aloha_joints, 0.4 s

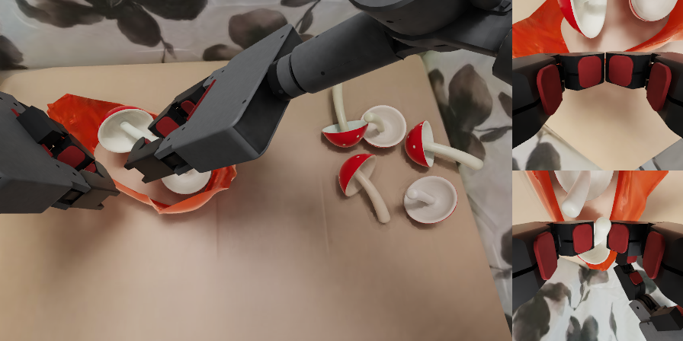R joints -148 -115 -72 49 -144 -47 -49, 516 161 126, 12 62 -77, -87 44 21, 2. L joints 142 -107 -82 -78 148 41 62, 485 267 93, 20 -10 -97, -79 -61 -10, 1. Camera 278 45 638, 33 -10 -94, -5 -99 9
[2.475, -1.876, -1.426, -1.354, 2.578, 0.723, 1.088, 0.01, -2.583, -2.016, -1.259, 0.859, -2.511, -0.823, -0.857, 0.02]

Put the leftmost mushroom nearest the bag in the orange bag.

[2.476, -1.876, -1.426, -1.354, 2.578, 0.723, 1.089, 0.00, -2.667, -2.017, -1.258, 0.846, -2.534, -0.767, -0.886, 0.00]
